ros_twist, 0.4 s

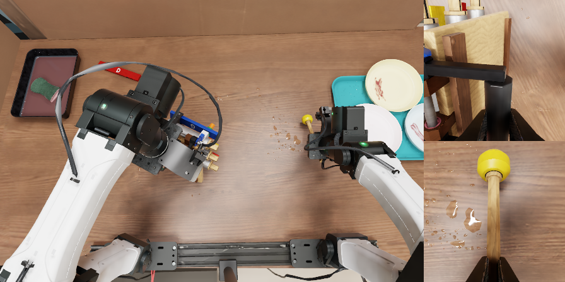R 298 -249 81, 42 0 -91, 0 -100 0, 9. L 227 149 245, 9 -6 -99, -87 48 -11, 17. Camera 63 38 795, 33 2 -95, -2 -100 -3

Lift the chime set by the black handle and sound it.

right_twist: {linear: {x: 0.024, y: 0.051, z: 0.016}, angular: {x: 0.04, y: -0.18, z: 0.43}}
right_gripper: {position: 0.000}
left_twist: {linear: {x: 0.000, y: 0.000, z: 0.000}, angular: {x: 0.00, y: 0.00, z: 0.00}}
left_gripper: {position: 0.000}
